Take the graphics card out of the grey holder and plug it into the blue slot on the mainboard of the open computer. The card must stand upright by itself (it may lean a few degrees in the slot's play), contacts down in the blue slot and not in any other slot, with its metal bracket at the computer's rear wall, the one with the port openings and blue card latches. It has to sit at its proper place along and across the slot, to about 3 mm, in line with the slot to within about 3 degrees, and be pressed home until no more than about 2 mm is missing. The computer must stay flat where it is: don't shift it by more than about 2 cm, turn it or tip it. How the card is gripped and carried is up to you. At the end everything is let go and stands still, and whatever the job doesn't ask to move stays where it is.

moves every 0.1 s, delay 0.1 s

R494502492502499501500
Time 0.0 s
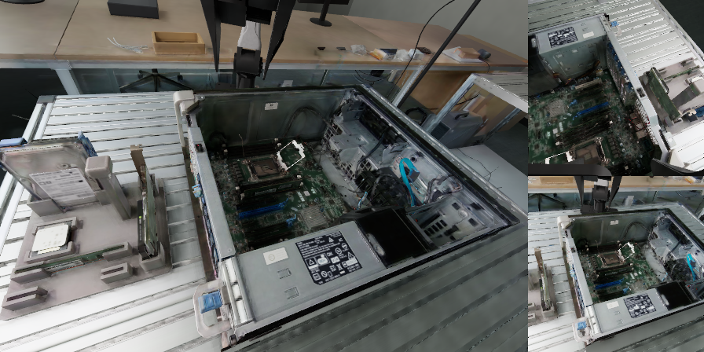C548 R498541339497571430400499503075

R487504485504498501500
R476509472507495502488
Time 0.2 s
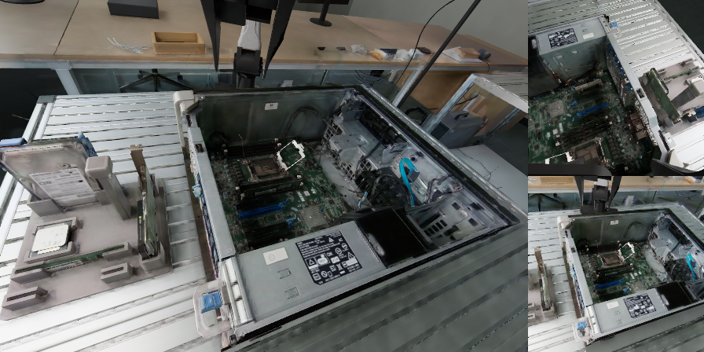C548 R497540338497570429400499503075

R470520464512492503488
R466529459516489503489
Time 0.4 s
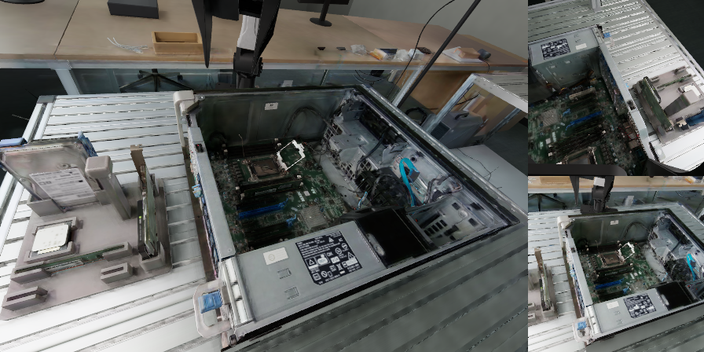C548 R492538333495570429400497504062

R465533460518486502500
R466534463519485501486
